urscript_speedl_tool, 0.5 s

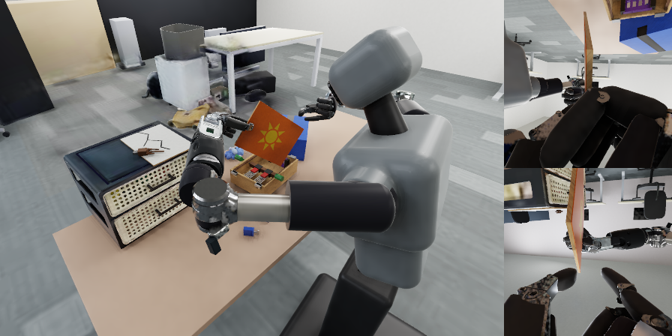R 162 367 780, -89 6 -46, 46 -3 -89, 27, tips 23 24 160, 9 60 150, -2 34 79, -16 33 80, -26 24 71. L 0 364 715, 81 39 43, -49 6 87, 4, tips -24 35 157, -10 48 144, 2 34 81, 17 33 81, 27 23 72. Camera 679, 0 59 81, 100 0 0

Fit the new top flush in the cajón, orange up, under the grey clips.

speedl(in_tool([0.000, 0.000, 0.000, 0.00, 0.00, 0.00]), a=5) # right
rq_move(172) # right
set_thumb([0.000, 0.000, 0.000]) # right
set_index([0.000, 0.000, 0.000]) # right
set_middle([0.000, 0.000, 0.000]) # right
set_ring([0.000, 0.000, 0.000]) # right
set_little([0.000, 0.000, 0.000]) # right
speedl(in_tool([0.093, 0.094, 0.016, -0.27, -0.31, -0.63]), a=5) # left
rq_move(255) # left
set_thumb([0.000, 0.000, 0.000]) # left
set_index([0.000, 0.000, 0.000]) # left
set_middle([0.000, 0.000, 0.000]) # left
set_ring([0.000, 0.000, 0.000]) # left
set_little([0.000, 0.000, 0.000]) # left
